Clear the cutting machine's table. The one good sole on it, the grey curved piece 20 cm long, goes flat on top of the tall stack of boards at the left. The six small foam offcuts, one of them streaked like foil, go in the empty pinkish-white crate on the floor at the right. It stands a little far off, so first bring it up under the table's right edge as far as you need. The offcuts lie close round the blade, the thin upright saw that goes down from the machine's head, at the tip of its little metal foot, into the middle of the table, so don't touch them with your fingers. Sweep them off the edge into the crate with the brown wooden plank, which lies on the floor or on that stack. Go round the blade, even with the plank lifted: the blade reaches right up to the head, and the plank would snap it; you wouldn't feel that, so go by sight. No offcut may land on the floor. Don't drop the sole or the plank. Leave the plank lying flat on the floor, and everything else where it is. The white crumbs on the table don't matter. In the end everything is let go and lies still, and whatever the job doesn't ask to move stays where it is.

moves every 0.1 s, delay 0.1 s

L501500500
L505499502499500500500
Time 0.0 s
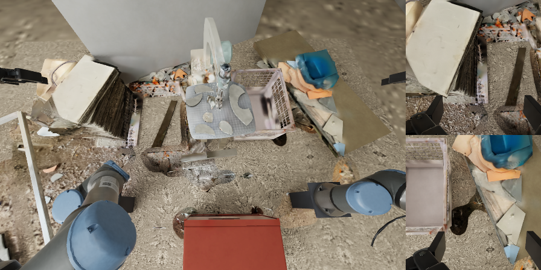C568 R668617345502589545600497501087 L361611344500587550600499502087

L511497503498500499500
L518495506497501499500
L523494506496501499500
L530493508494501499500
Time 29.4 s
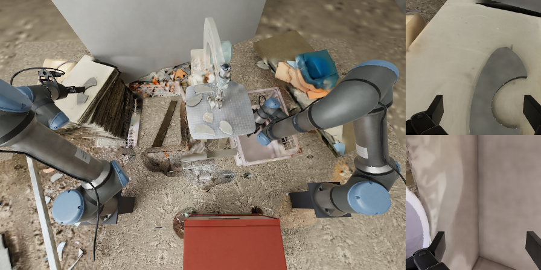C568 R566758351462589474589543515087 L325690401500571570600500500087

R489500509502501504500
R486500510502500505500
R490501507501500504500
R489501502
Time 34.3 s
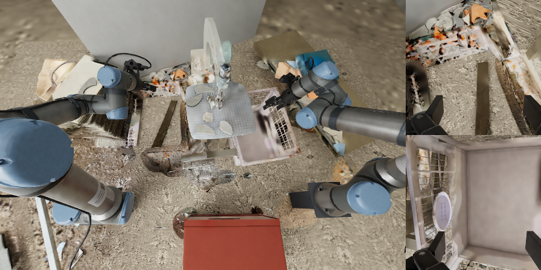C568 R590693365466594504593533517087 L428685395514585551597499475087

L521497491
L505499498
hold
hold
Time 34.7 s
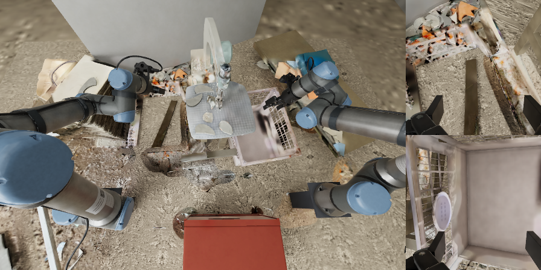C568 R590693365466594504593533517087 L436684391514585550596500473087

hold
L499505503
L499521508
L498545515
L497569519
L495588518
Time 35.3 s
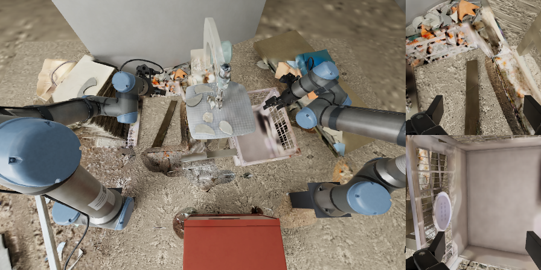C568 R590693365466594504593533517087 L436693395514585551596501473087

L493602512
L492611503
L491612492
L491608482
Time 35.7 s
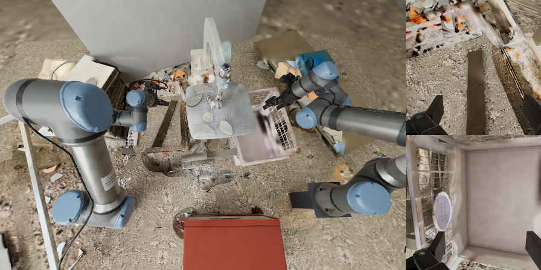C568 R590693365466594504593533517087 L434729399514585551596501473087

L491597475
L492583472
L493563474
L496540481
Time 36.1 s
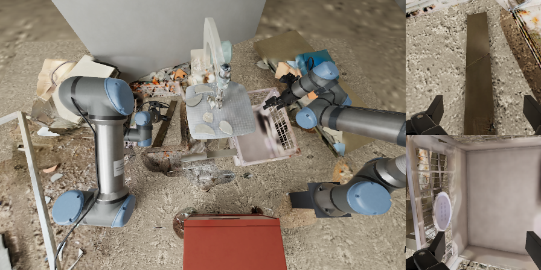C568 R590693365466594504593533517087 L431762391514585551596501473087

L498518491
L500505496
hold
hold
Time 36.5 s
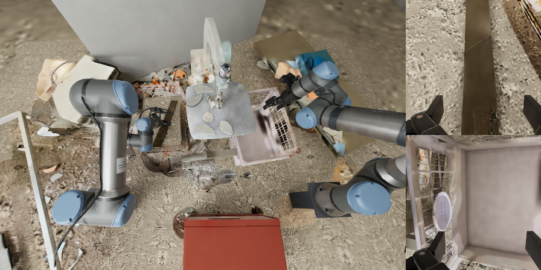C568 R590693365466594504593533517087 L430769388514585551596501473087

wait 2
L500507500
L499513500
L499518500
L499514500
L500514500
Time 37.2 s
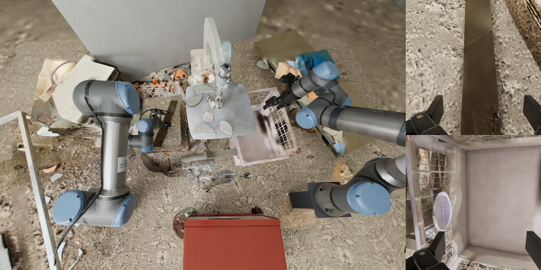C568 R590693365466594504593533517087 L429773388514585550596500473087

L500514501
L499517500
L499513500
L499513500
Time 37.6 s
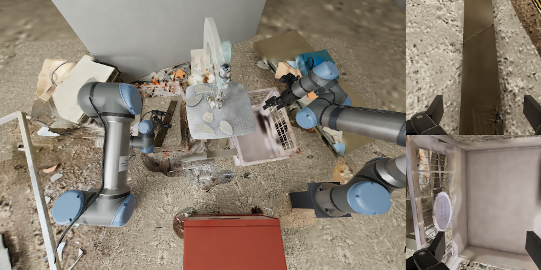C568 R590693365466594504593533517087 L429778388514585550596500473087

L500512501
L500514501
L500512500
L500511500
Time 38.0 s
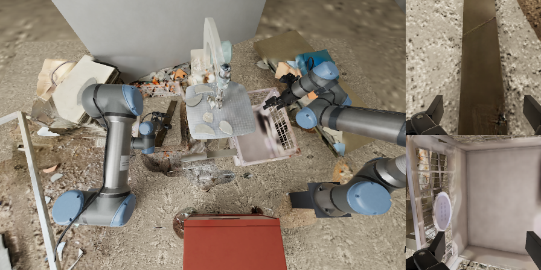C568 R590693365466594504593533517087 L429782388514585550596500473087

L500509500
L500509500
L500506500
L500503500500500500460
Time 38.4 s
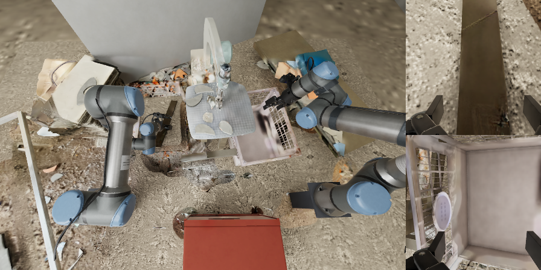C568 R590693365466594504593533517087 L429785388514585550596500473087

L500501500500500500460
L500501500500500500460
L500500500500500500460
L500500500500500500460
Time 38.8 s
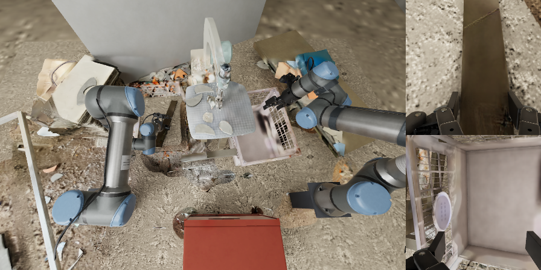C568 R590693365466594504593533517087 L429785388514585551596501473056

L500500500500500500460
L500500500500500500460
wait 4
L500494500
L500488500
L500482500
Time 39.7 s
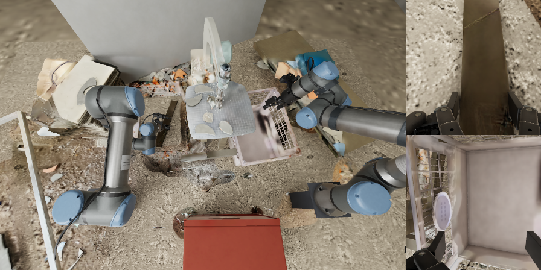C568 R590693365466594504593533517087 L429785388514585550596500473056

L500481501
L500488501
L500494501
hold
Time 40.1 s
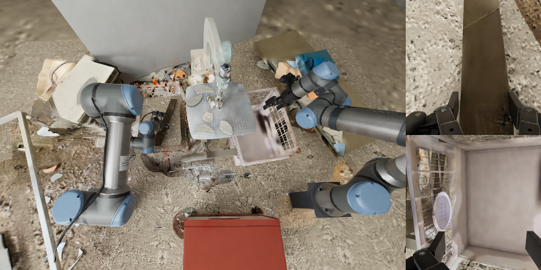C568 R590693365466594504593533517087 L429780388514585550596500473056

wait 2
L501497501500499499490
L503490503499498499490
L506481504498496499490
L509470505497495500490
L512460504497493500490
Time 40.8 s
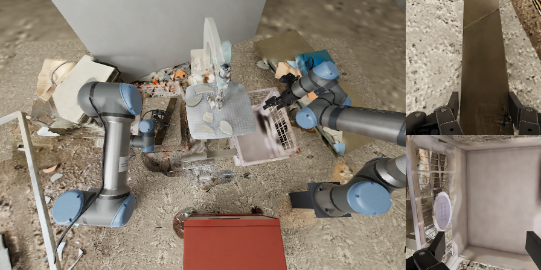C568 R590693365466594504593533517087 L431776388513586549597499476056

L515450503496492500490
L518441499496490499490
L520432494496489499490
L520426486496488500490
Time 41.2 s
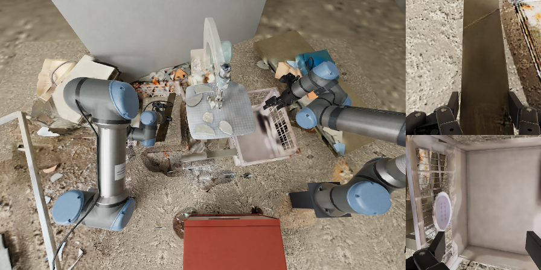C568 R590693365466594504593533517087 L436758389509588546599498486056

L520421479496487501490
L518418470497486501490
L516416462498485501490
L512416453499485501490
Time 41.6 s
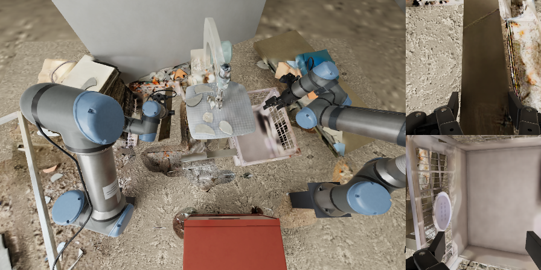C568 R590693365466594504593533517087 L443730380501590543600498502056

L508417445499485501490
L501421438500486501490
L496425433501486502490
L490432431502486502490
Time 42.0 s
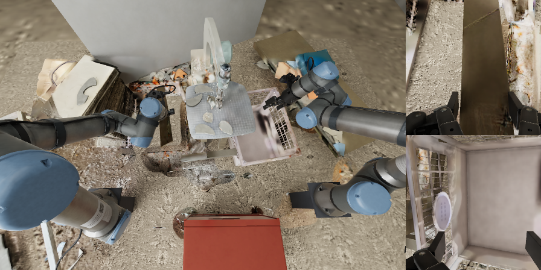C568 R590693365466594504593533517087 L445700360492591541598500521056

L486439430502487502490
L480446431503488502490
L477453434504489502490
L475461438504489502490
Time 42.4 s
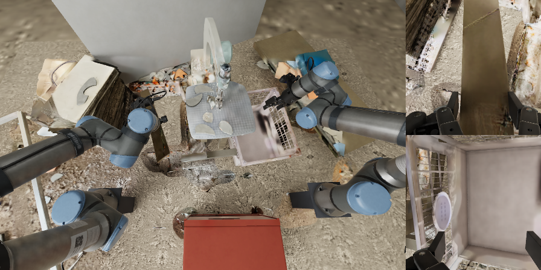C568 R590693365466594504593533517087 L439679335483589541593501536056

L474469444504490502490
L475475450504492502490
L476480459504493501490
L480485468503495501490
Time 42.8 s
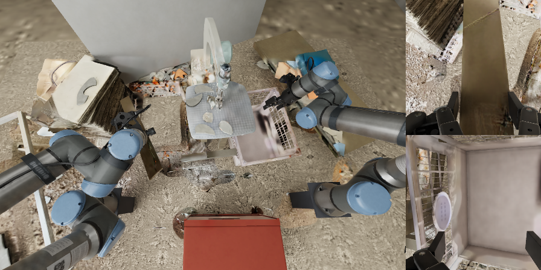C568 R590693365466594504593533517087 L430667316476587544589501546056

L484490476503496500490
L491495485
L496498494
hold
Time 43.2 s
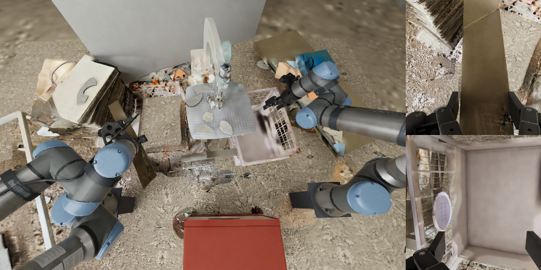C568 R590693365466594504593533517087 L425664308474585545586499550056

hold
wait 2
L506497500
L526486498500504500490
L554471493499509500490
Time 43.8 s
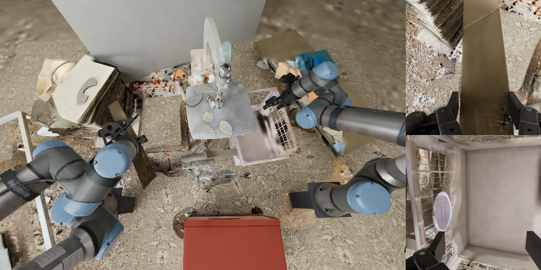C568 R590693365466594504593533517087 L426663308474585545587500550056

L581459483499515500490
L598454470499517500490
L606454454500518500490
L605458440501518500490
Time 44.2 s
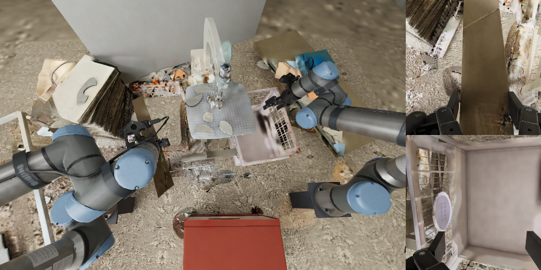C568 R590693365466594504593533517087 L454649300482586548594500534056

L593465433501516500490
L572474437501513500490
L545484455500508500490
L520493478500504500490
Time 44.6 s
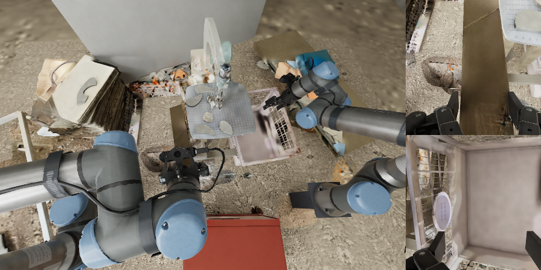C568 R590693365466594504593533517087 L485637277492585551599500516056

L505498495
hold
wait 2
L501506499
L501512499498500500490
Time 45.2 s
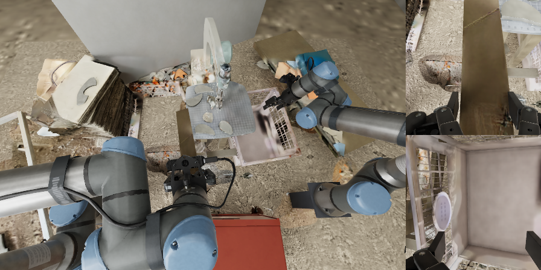C568 R590693365466594504593533517087 L488636274493585552599500514056

L501518498497500500490
L501518499496500500490
L501512499
L506506501
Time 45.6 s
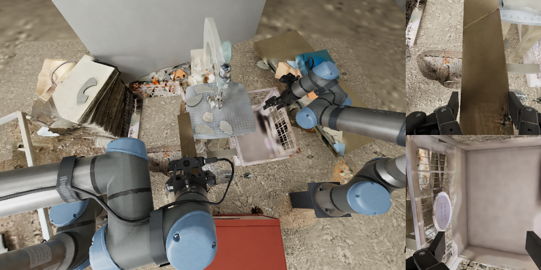C568 R590693365466594504593533517087 L488641273493587549599500514056

L511502502500499500490
L517501503500498500490
L516500502
L515500502500497500490
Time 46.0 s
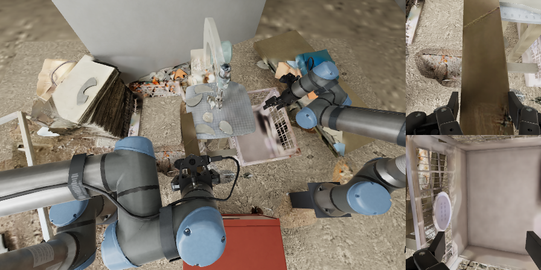C568 R590693365466594504593533517087 L492642274493587548599500515056

L515500502
L516500502500497500490
L515500502
L515500501500497500490
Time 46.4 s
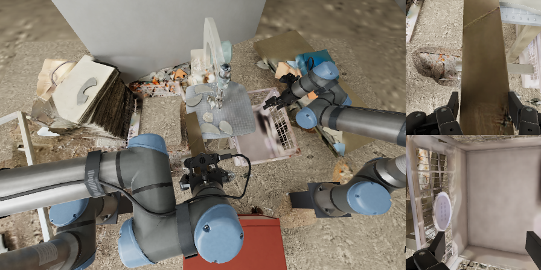C568 R590693365466594504593533517087 L498642275491587548598500518056

L516500501
L517500501500497500490
L515500501
L515500501500497500490
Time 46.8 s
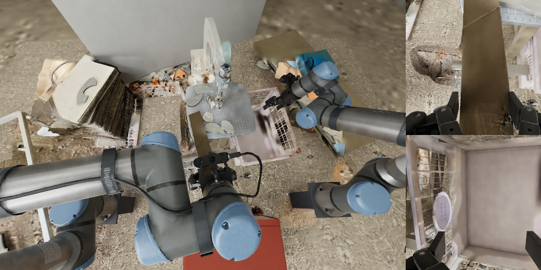C568 R590693365466594504593533517087 L503642275490587548598500521056

L515501500
L517501500500497500490
L515501500
L515500500500497500490
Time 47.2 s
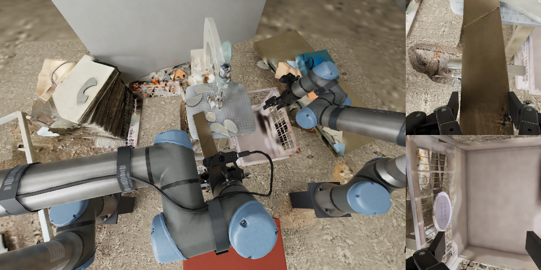C568 R590693365466594504593533517087 L509642275489587547597500524056

L515500499
L517500499500497500490
L516501499
L515501499500497500490
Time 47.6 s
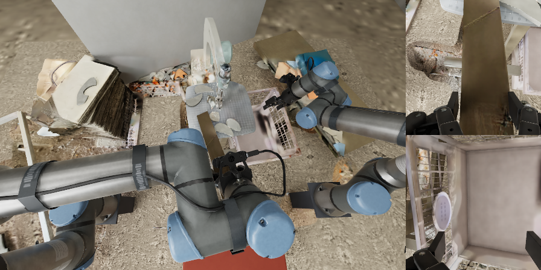C568 R590693365466594504593533517087 L514642275487587547596500526056

L515501499500497501490
L517500499500496500490
L516501499
L515500500500497500490
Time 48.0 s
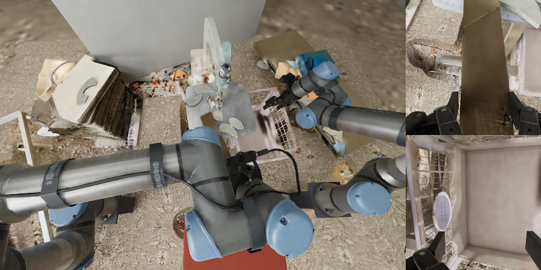C568 R590693365466594504593533517087 L520642275485587547595500530056

L515501501
L517500501500497500490
L515501501500497500490
L515501501500497500490
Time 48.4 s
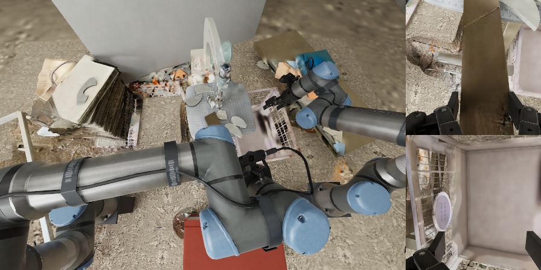C568 R590693365466594504593533517087 L525642275484587546594500533056

L515501503500497500490
L516501503500497500490
L515500503500497500490
L514501504500497501490
